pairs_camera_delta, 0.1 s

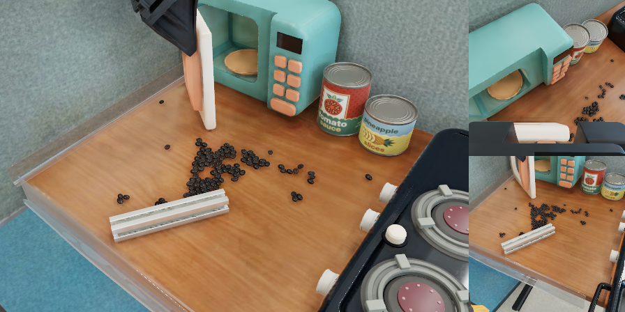R -64 -146 581, 63 46 63, 28 62 -73, 17. Camera 393, -1 -76 -65

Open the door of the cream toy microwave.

position x=-1 y=+3 z=-2 rotation rx=-0.8 ry=-0.6 rz=+0.1 grip=-17
